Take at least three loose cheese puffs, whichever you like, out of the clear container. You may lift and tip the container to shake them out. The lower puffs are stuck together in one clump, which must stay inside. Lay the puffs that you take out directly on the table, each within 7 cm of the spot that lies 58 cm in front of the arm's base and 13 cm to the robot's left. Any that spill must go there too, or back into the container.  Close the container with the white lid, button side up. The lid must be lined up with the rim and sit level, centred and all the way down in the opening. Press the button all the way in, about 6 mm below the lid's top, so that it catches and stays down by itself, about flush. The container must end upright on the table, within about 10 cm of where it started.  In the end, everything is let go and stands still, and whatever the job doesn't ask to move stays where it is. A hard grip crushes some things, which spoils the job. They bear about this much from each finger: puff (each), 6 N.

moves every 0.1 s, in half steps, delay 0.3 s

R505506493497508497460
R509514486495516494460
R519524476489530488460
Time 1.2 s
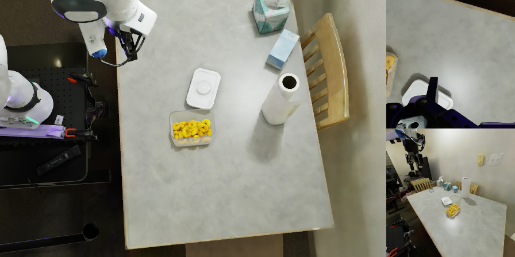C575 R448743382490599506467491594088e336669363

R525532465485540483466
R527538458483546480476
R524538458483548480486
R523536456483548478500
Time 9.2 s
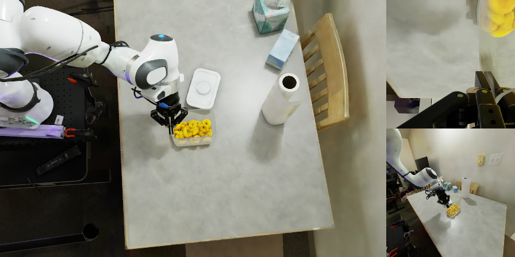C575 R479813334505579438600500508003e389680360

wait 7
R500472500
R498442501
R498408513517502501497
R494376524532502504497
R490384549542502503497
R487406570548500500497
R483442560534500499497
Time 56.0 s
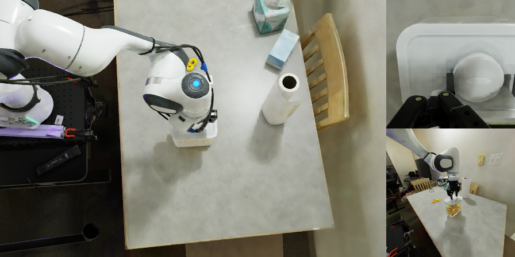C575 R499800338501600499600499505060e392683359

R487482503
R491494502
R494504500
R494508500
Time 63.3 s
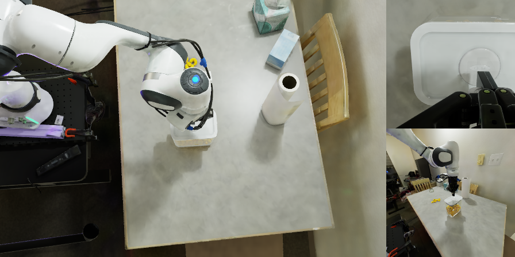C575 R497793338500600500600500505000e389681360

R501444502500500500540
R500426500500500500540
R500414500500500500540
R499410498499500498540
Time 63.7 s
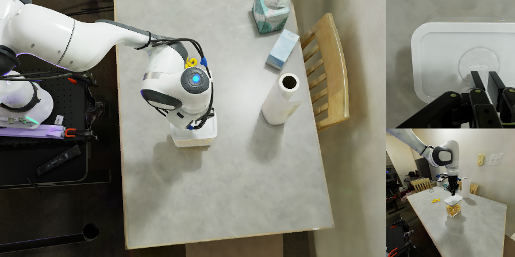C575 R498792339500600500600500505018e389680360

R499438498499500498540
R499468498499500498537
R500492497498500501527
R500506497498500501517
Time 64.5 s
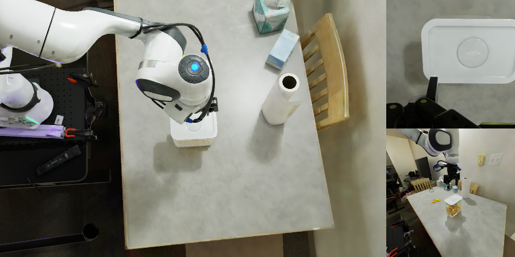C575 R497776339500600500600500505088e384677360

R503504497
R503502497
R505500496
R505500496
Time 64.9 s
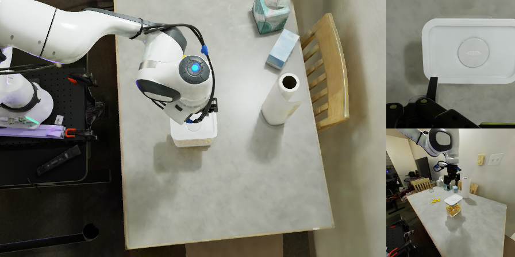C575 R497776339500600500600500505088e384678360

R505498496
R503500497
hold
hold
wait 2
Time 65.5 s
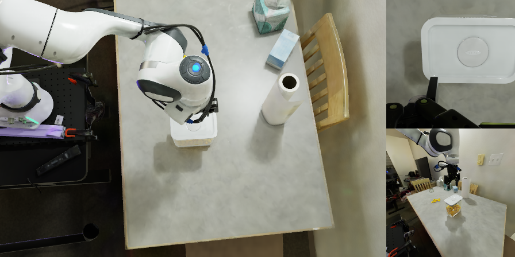C575 R497776339500600500600500505088e384678360

hold
hold
hold
hold
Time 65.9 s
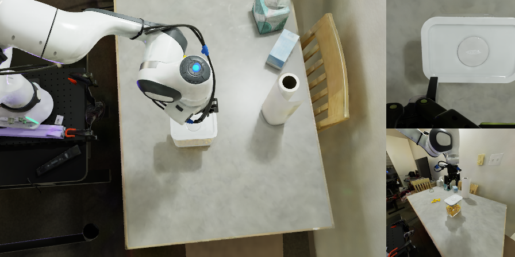C575 R497777339499600500600501505088e384678360

hold
hold
hold
hold
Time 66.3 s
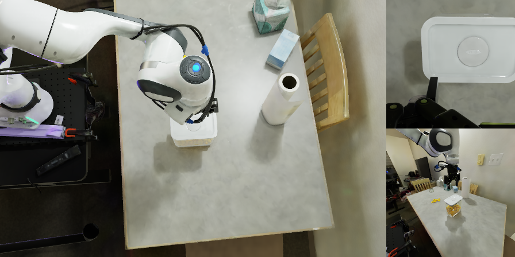C575 R497777339499600500600501505088e384678360

hold
hold
hold
hold
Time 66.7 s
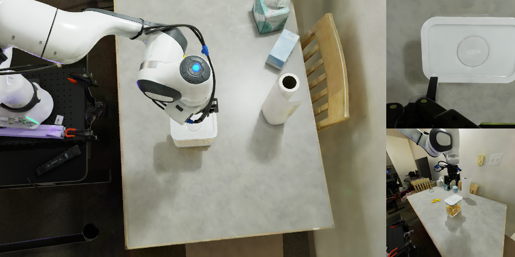C575 R498777339500600500600500505088e384678360

done
